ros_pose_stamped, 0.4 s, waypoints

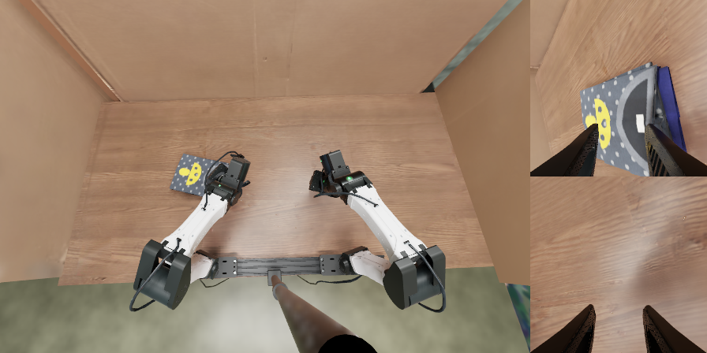R 282 -147 124, 31 18 -93, -27 -93 -26, 39. L 334 202 131, 62 33 -71, -40 -65 -65, 39. Camera 29 39 930, 33 0 -94, -2 -100 -1
right_pose: {position: {x: 0.2818, y: -0.1471, z: 0.1241}, orientation: {x: -0.971, y: 0.155, z: -0.144, w: 0.113}}
right_gripper: {position: 0.0393}
left_pose: {position: {x: 0.3339, y: 0.2017, z: 0.1306}, orientation: {x: -0.871, y: 0.310, z: -0.257, w: 0.281}}
left_gripper: {position: 0.0393}

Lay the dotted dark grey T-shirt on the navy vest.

right_pose: {position: {x: 0.2819, y: -0.1474, z: 0.1242}, orientation: {x: -0.971, y: 0.155, z: -0.145, w: 0.113}}
right_gripper: {position: 0.0395}
left_pose: {position: {x: 0.2937, y: 0.1141, z: 0.1426}, orientation: {x: -0.908, y: 0.280, z: -0.239, w: 0.200}}
left_gripper: {position: 0.0402}
